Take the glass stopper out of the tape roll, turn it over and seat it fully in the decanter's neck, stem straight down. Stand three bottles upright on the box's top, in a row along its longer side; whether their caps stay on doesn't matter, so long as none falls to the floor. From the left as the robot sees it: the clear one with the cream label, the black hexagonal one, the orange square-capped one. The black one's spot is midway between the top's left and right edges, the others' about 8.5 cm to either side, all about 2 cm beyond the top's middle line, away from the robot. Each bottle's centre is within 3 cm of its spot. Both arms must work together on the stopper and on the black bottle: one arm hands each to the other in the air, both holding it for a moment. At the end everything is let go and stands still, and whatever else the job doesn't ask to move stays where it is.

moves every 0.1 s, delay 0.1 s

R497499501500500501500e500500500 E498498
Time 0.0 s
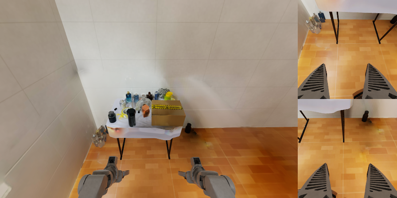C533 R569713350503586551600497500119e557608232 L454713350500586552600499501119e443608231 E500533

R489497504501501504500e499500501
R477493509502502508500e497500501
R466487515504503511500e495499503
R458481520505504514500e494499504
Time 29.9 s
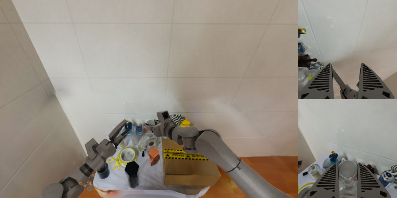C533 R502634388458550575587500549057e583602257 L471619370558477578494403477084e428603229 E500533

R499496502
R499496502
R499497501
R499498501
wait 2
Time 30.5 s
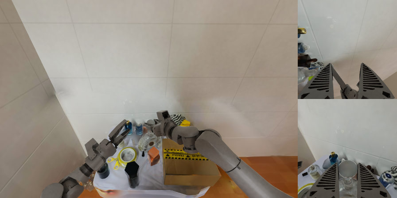C533 R502633389457550576587500549057e583602257 L471619370558477578494403477084e428603229 E500533

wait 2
R500506501
R499512501501500500500
R500511500
R501513499
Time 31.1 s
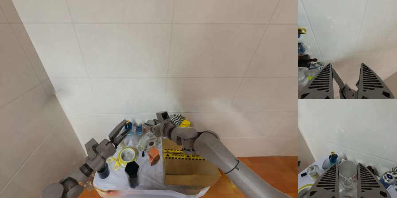C533 R501635390457548576587499549057e583602257 L471619370558477578494403477084e428603229 E500533

R501517498
R501519497
R502519497
R502519498
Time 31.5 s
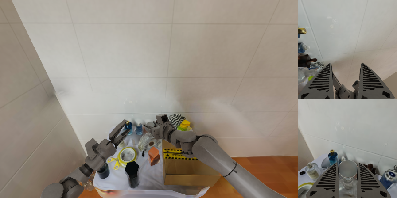C533 R501641390457548576587499549057e583603255 L471619370558477578494403477084e428603229 E500533

R501519498
R501514498
R501510498
R501508498
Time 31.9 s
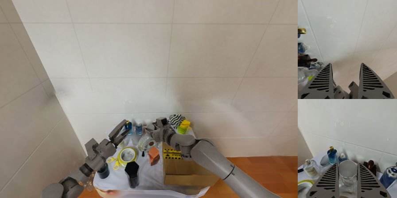C533 R501645390457548576587499549057e583603255 L471619370558477578494403477084e428603229 E500533

R501508498
R500506498499500500520
R500504498499500500520
R500503498500500500513
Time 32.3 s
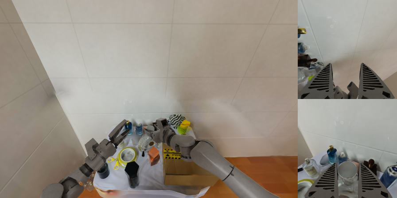C533 R501646390457549576587499549074e583603254 L471619370558477578494403477084e428603229 E500533

R501503498
R501504497
R501503498
R501502499
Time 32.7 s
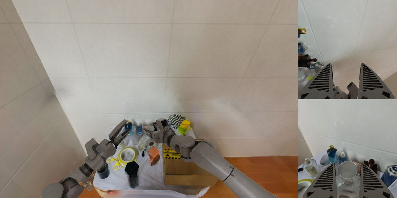C533 R501647390457548576587499549076e583603254 L471619370558477578494403477084e428603229 E500533

R503499494
R506495490
R508493489
R507494490
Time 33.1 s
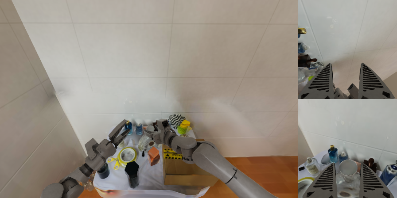C533 R503645387457548576587499550076e585603252 L471619370558477578494403477084e428603229 E500533

R506495490
R506495492
R506496493
R505496494
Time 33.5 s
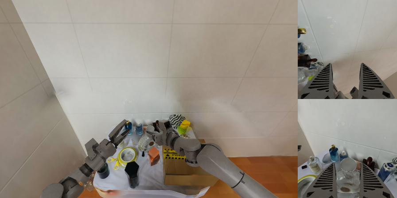C533 R505643383457548576587499550076e587602249 L471619370558477578494403477084e428603229 E500533

R505494493500500500540
R507492491500500500540
R508491490499500500527
R507492489499500500509
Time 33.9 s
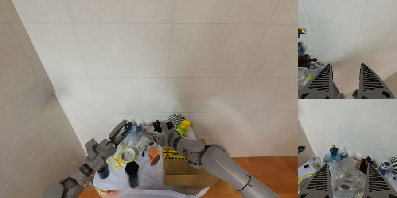C533 R507640379457549576587500550117e590602246 L471619370558477578494403477084e428603229 E500533

R507491490
R504495493
R502498497
hold
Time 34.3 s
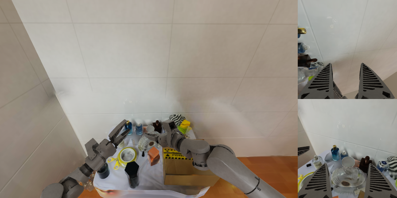C533 R508639377456549576587500550119e592601245 L471619370558477578494403477084e428603229 E500533

hold
hold
hold
hold
hold
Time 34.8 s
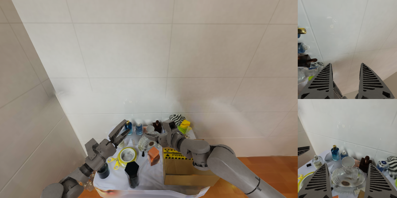C533 R508638377457549576587500550119e592601243 L471619370558477578494403477084e428603229 E500533

hold
R502502497500501500500e501500495
R508506487500503500500e503499484
R516510473499505500500e508497470
R522514459498506499500e511493457
R525516447496507499500e514488448
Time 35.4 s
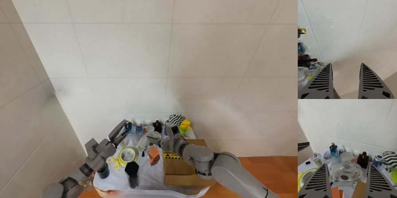C533 R514641368462550578590500544119e595599233 L471619370558477578494403477084e428603229 E500533

R527514439495508499500e515482442
R526510433495508499500e517475440
R522506431495508500500e517469442
R520501434495507500500e517465448
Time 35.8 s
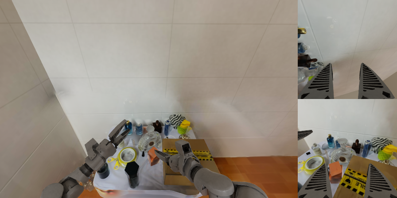C533 R526644345473555579595500532119e601591213 L471619370558477578494403477084e428603229 E500533

R517496441495506500500e515465456
R512494450495505500500e512468466
R508494462496504500500e509475476
R504496476497502500500e505484485
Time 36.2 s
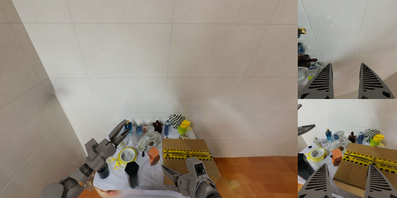C533 R532642325479560578597501525119e605580199 L471619370558477578494403477084e428603229 E500533

R501498490e502493493
R500500497
hold
hold
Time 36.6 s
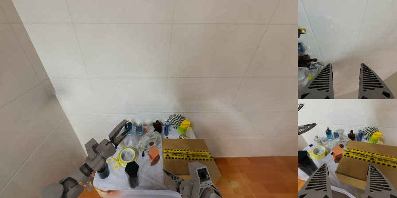C533 R532641323480561577597502524119e606577196 L471619370558477578494403477084e427603230 E500533

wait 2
L508497501501502502500e497500504
L528491502504508508500e492499513
L553485502508516516500e484497526
L572483498513522524500e476494538
L580489489516526531500e471489546
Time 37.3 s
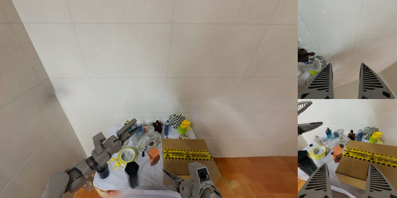C533 R532641323480561577597502524119e606577196 L492616369577485562507406468084e422602239 E500533

L575502481519528537500e468482552
L561519474521529541500e467475555
L540534471522528543500e466469554
L514545475523526544500e467463550
